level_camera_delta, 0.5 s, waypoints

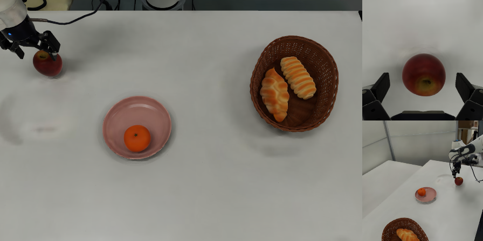R -395 653 496, -2 100 2, -100 -2 4, 89. Camera 751, 2 91 42, 100 -3 0

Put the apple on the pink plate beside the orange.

R497499521497501497500
